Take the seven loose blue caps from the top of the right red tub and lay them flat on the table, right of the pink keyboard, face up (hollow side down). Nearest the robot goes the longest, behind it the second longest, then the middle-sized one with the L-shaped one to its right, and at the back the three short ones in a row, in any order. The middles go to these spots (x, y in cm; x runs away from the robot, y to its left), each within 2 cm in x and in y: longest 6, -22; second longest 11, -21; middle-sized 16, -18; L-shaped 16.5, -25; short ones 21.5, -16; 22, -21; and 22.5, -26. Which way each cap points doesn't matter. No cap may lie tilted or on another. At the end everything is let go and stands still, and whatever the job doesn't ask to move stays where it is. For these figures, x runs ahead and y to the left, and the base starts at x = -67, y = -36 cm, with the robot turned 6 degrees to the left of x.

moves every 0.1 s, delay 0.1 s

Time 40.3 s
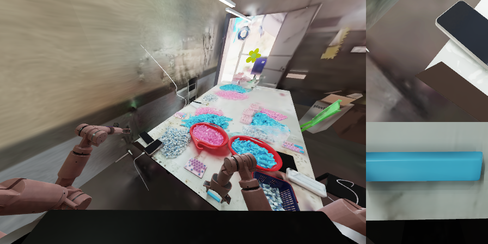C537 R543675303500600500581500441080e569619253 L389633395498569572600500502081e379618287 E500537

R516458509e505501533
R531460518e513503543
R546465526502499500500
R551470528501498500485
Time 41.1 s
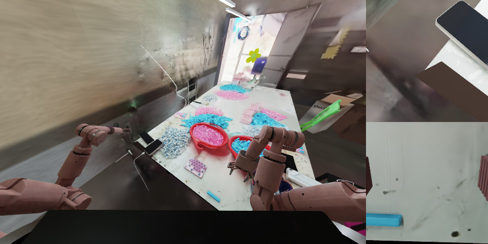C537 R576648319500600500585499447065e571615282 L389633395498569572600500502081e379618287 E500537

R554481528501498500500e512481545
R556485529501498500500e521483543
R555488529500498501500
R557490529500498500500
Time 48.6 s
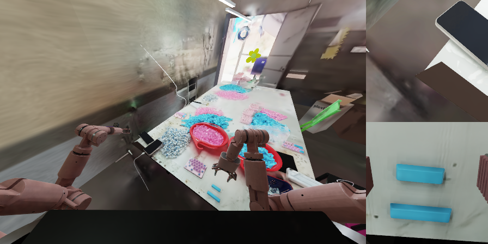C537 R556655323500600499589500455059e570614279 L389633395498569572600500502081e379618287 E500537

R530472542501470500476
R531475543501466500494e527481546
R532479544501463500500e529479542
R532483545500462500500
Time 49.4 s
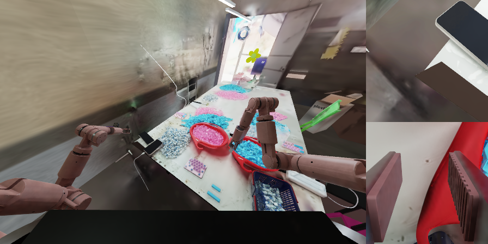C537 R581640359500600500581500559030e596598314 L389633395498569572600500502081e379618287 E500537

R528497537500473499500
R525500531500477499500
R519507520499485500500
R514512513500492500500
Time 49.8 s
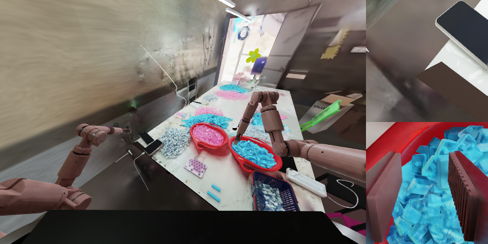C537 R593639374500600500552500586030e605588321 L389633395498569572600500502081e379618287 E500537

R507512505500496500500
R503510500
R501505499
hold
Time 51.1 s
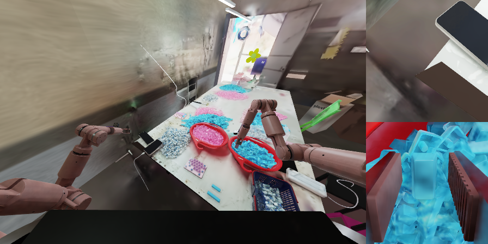C537 R598651376500600500546500589030e609592318 L389633395498569572600500502081e379618287 E500537

R500506499
R500503500500499500482
R500501500500499500482
R500500500500500500488
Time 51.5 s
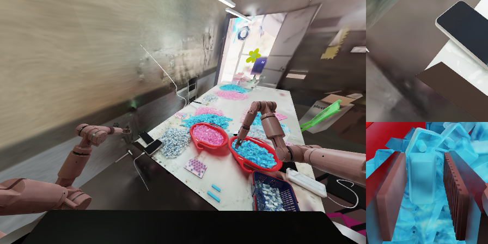C537 R598654376500600500546500589020e609593318 L389633395498569572600500502081e379618287 E500537

R500500500500500500495
hold
hold
R500500500500500500506
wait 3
R500492500
R500484500
R488477490
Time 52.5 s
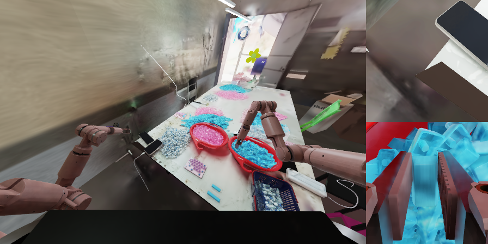C537 R598652376500600499545500589016e609593318 L389633395498569572600500502081e379618287 E500537

R477474478500501500500
R465484468500502500500
R457494461500503500500
R454500457500503500500
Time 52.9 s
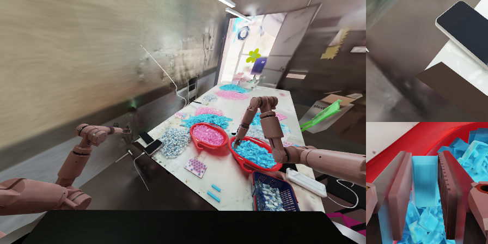C537 R587643365500600500548500588016e604596316 L389633395498569572600500502081e379618287 E500537

R454502457500503500500
R455509458500503500500
R456515459500503500500
R460524462500503500500e482520472
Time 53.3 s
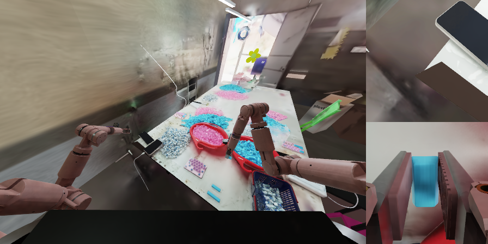C537 R567646347500600500553500585016e593604307 L389633395498569572600500502081e379618287 E500537

R465530466500503500500e487520471
R473533473500503500500
R478534478500503501500
R485533484
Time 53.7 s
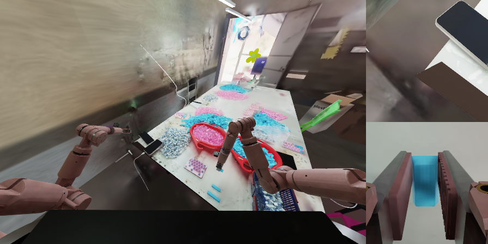C537 R554659334500600500557500582016e587612295 L389633395498569572600500502081e379618287 E500537

R491531489
R496526494
R499522497
R500515498
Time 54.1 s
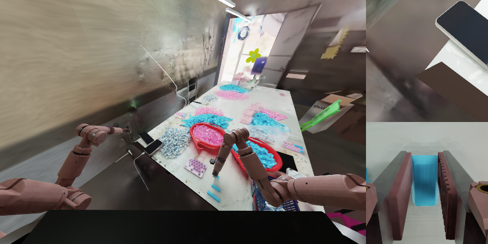C537 R550671331499600500558500581016e587617288 L389633395498569572600500502081e379618287 E500537

R500510498
R500505500499501500514
R500501500499501500514
R500500499500500500510
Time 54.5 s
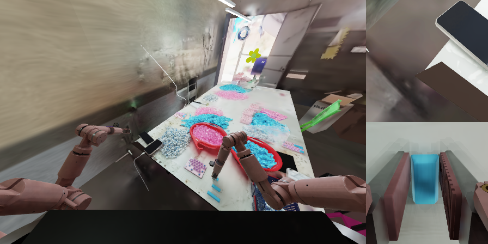C537 R550674330500600499558501581023e587618286 L389633395498569572600500502081e379618287 E500537

hold
hold
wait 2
R500491500
R500482500
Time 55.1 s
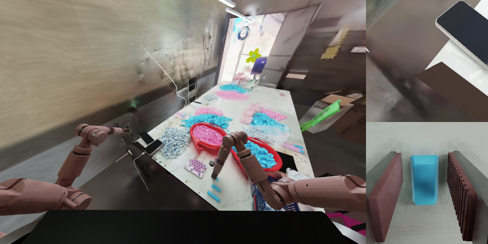C537 R550674330500600499558501581029e587617287 L389633395498569572600500502081e379618287 E500537

R507465505500501500500
R515451509500502500500
R529450517501510500509
R540452522501518500509
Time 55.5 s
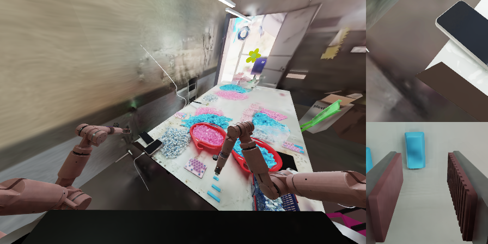C537 R555658332500600499562501579030e587613294 L389633395498569572600500502081e379618287 E500537

R548461526501526500507
R553469528501531500500
R557479529501536499500
R559487531500540500500
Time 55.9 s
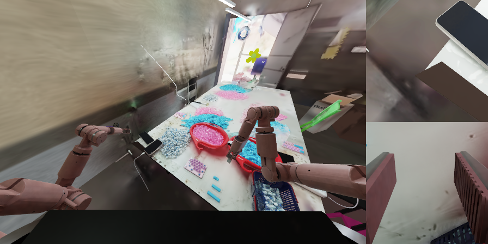C537 R576643343500600500588501547037e593607305 L389633395498569572600500502081e379618287 E500537

R560492530500542500500
R560494530500542500500
R560494530500540500500e523484516
R560494529500538500500
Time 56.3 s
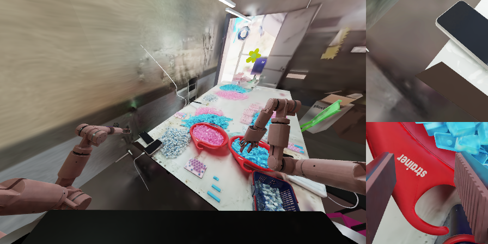C537 R601639356500600499599500486037e602601312 L389633395498569572600500502081e379618287 E500537

R556496527500532500500
R551497524500528500500
R539504518500520500500
R528511513500512500500
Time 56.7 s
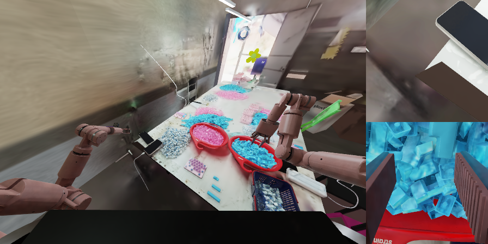C537 R624638368500600500582500443037e610594318 L389633395498569572600500502081e379618287 E500537

R514513505500505500500
R502513499
R499508498
R500502499
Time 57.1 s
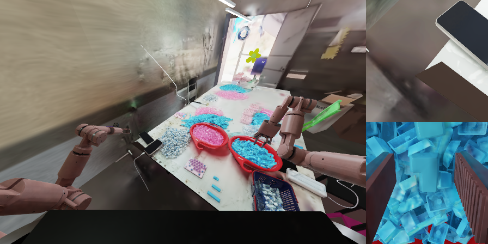C537 R630643370500600500577499437037e612593319 L389633395498569572600500502081e379618287 E500537

hold
hold
R498505499
R497510497
R497515496500498500500
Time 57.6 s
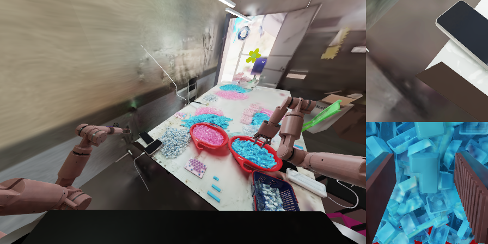C537 R629645369500600500578500437037e611594318 L389633395498569572600500502081e379618287 E500537

R497517497
R498516498
R498513498
R499509499
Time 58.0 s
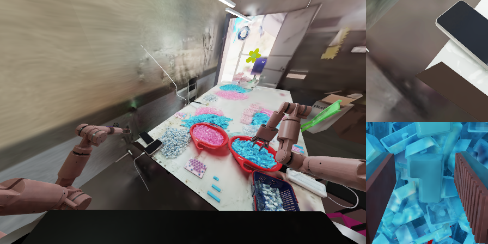C537 R628651368501600500579500438037e610598315 L389633395498569572600500502081e379618287 E500537

R500507500
R500503500499500500482
R500500500499499500482
R500500500500500500488
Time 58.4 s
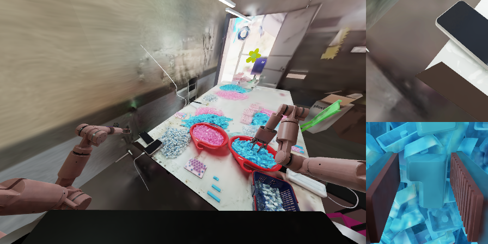C537 R627654368500600499579500438029e610599315 L389633395498569572600500502081e379618287 E500537

R500500500500500500495
R500500500500500500495
R501500500500500500495
R500500500500500500505
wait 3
R500491499
R499482499
R484476488
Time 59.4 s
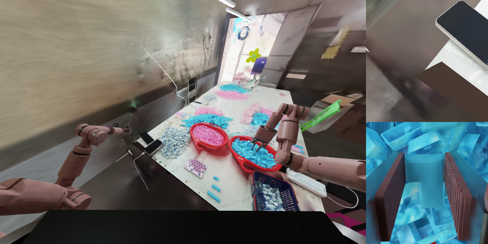C537 R627652368500600499579500438025e609599315 L389633395498569572600500502081e379618287 E500537

R468474475
R455485466
R449496461501499500500
R447501458
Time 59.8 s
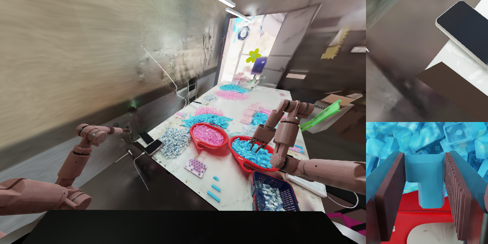C537 R613643357500600500579500439025e603602311 L389633395498569572600500502081e379618287 E500537

R447501458500499500500
R446503458e455514472
R446505458500498500500e441510465
R448516461
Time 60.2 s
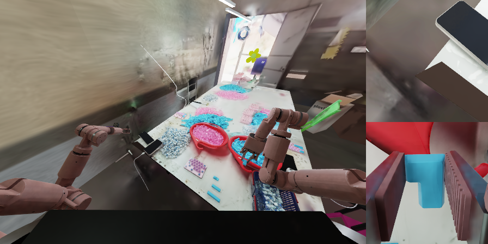C537 R591644339501600500579500439025e587611299 L389633395498569572600500502081e379618287 E500537

R451526463
R462535469
R471539476500498501500e473508446
R480539482e483506455
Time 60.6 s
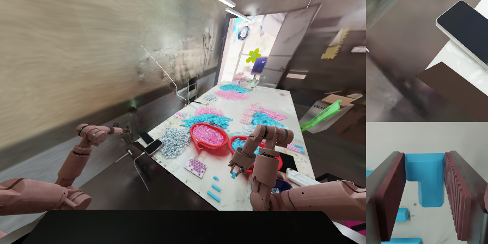C537 R573656325500600501580500440025e571616279 L389633395498569572600500502081e379618287 E500537

R485537486
R494531492
R497525495
R499517498e515508496
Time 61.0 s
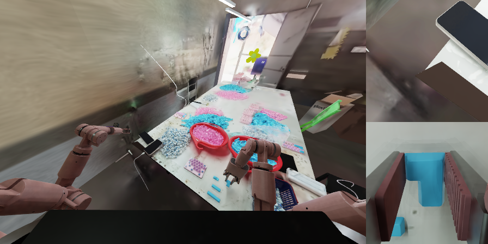C537 R568670321500600501581500441025e568618266 L389633395498569572600500502081e379618287 E500537

R500511498e517508500
R502506500500499499514
R500502500499500500514
R500500500500500500510
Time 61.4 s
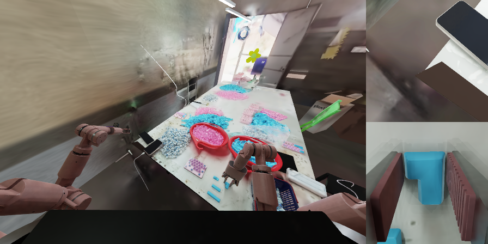C537 R568674321500600500581500442032e572620264 L389633395498569572600500502081e379618287 E500537

Re505502501
Re505502502
hold
hold
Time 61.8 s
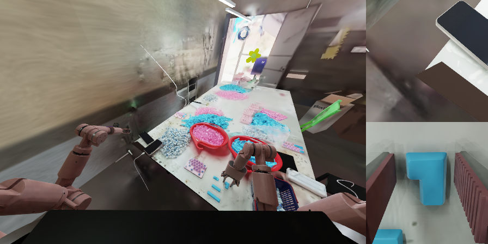C537 R568674321500600500581501442037e573621264 L389633395498569572600500502081e379618287 E500537

hold
R500492500
R500485500
R502469505
R505456508
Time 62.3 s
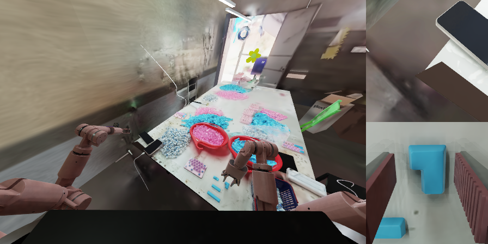C537 R567669320499600500581500442037e573620268 L389633395498569572600500502081e379618287 E500537

R512451520
R519449529
R526456538
R530465544e506472551
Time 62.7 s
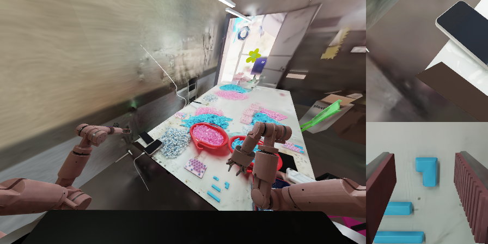C537 R573649329499600500582500442037e575614287 L389633395498569572600500502081e379618287 E500537

R533476547e504471543
R533484549
R536489550
R537491550
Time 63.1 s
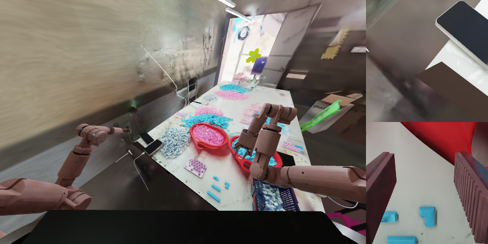C537 R588641349500600500581500442037e579602305 L389633395498569572600500502081e379618287 E500537

R536493549e517468532
R536493549e518464531
R531495543
R528498539
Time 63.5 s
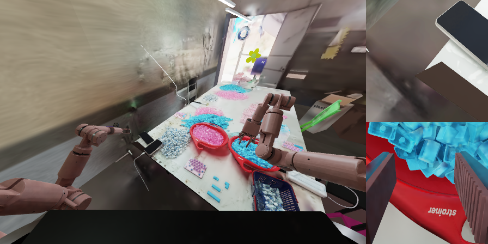C537 R603639370500600500581500442037e587590318 L389633395498569572600500502081e379618287 E500537

R521505529
R515511519
R507512508
R501510500
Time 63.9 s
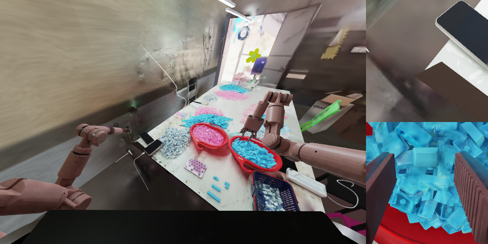C537 R611642381500600500581500442037e594583324 L389633395498569572600500502081e379618287 E500537

R499505499
hold
hold
hold
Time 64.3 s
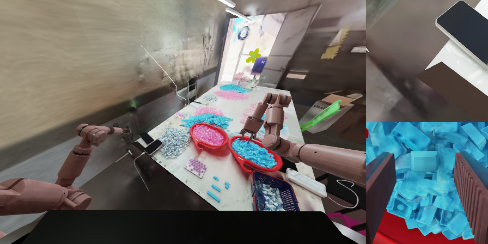C537 R611644380500600500581500442037e595584323 L389633395498569572600500502081e379618287 E500537

R500505498500499500500
R498510497499498500500
R497515496499497500500
R497517496500496500500
R498516497
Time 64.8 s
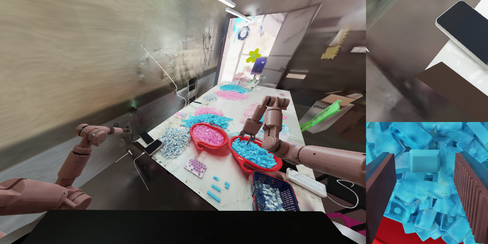C537 R610648379500600500583500444037e594586322 L389633395498569572600500502081e379618287 E500537

R499513498
R499509499
R500506500
R500503500500499500480
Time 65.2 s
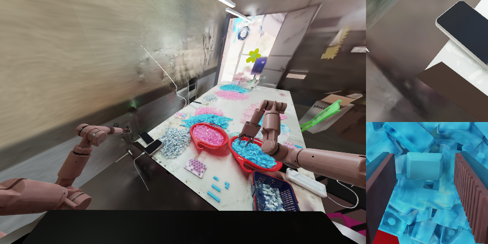C537 R610653379500600500584500446037e594589321 L389633395498569572600500502081e379618287 E500537

R500501500500499500480
R500500500500500500487
R500500500500500500495
R500500500500500500495
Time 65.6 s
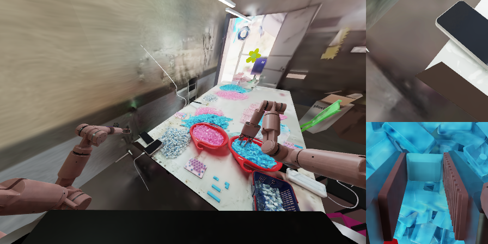C537 R610653379500600500584500446023e594589320 L389633395498569572600500502081e379618287 E500537

R500500500500500500495
R500500500500500500505
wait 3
R500491500
R500483499
R485477490
R470474480
R457484472
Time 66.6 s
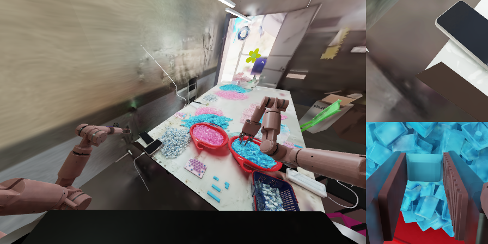C537 R606646376500600500584500446023e590589319 L389633395498569572600500502081e379618287 E500537

R449494466500501500500
R446500463
R446500464500501500500
R446501463500502500500
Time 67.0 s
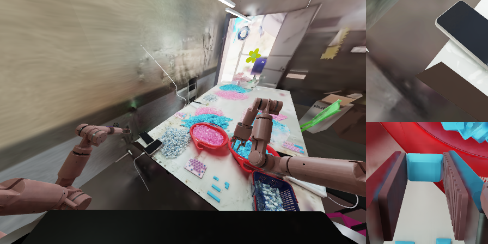C537 R584643362500600500583500445023e576595310 L389633395498569572600500502081e379618287 E500537

R445502463
R451516467500501500500
R458529471
R473539480500501501500
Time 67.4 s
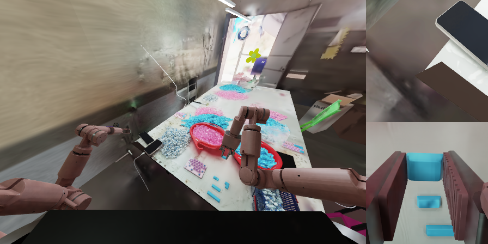C537 R563648347500600500582500442023e562600296 L389633395498569572600500502081e379618287 E500537

R486544489
R496541494e512519485
R499536496e516517492
R503530499
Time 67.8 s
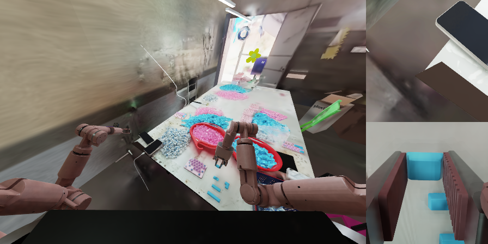C537 R557664343499600500581501442023e561607285 L389633395498569572600500502081e379618287 E500537

R500524499
R500516499
R500510499e511506501
R500505500500501500514e512506503
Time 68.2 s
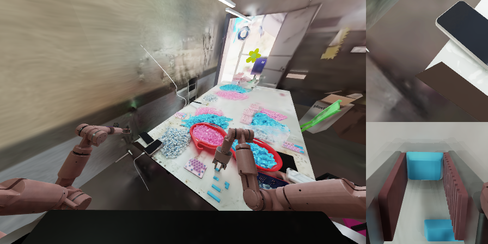C537 R557673343499600500581501442023e564610283 L389633395498569572600500502081e379618287 E500537

R502502500500500499513
R501500500500500499510
hold
hold
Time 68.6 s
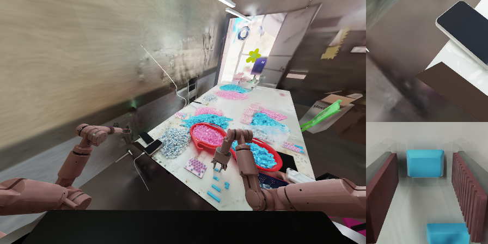C537 R557674343500600501581501441035e567611283 L389633395498569572600500502081e379618287 E500537

hold
R500492500
R500484500
R500467501
R500453501
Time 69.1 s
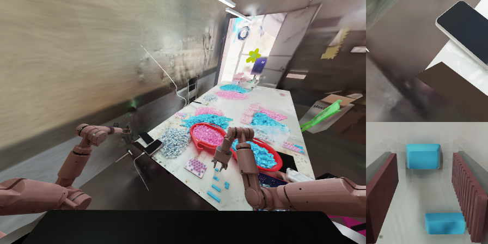C537 R557669342500600500581500441035e566610285 L389633395498569572600500502081e379618287 E500537

R505444505e503485527
R510440507e505480533
R529452515501499500500
R544464522501498500500
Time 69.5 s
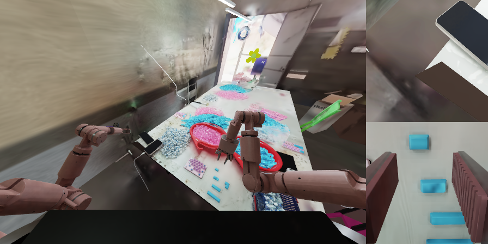C537 R561647344500600500582500442035e568604296 L389633395498569572600500502081e379618287 E500537

R554480525500499500500
R558492526500499500500e529492526
R559496526500498500500e529492522
R558496525
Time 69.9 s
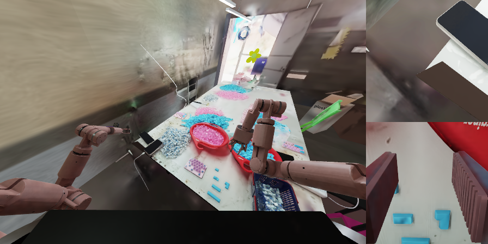C537 R584639354500600499583500445035e581599309 L389633395498569572600500502081e379618287 E500537

R559496525501499500500
R559496525501498500500
R559496525500498499500
R559496524
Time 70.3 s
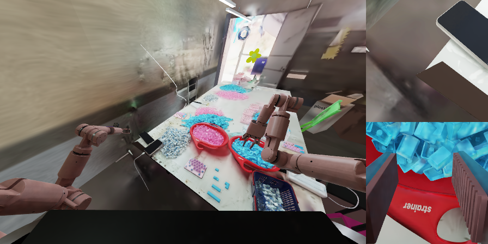C537 R609638365500600500585500448035e596594317 L389633395498569572600500502081e379618287 E500537

R553498521500499500500
R547500519
R535507513e518486507
R524512507
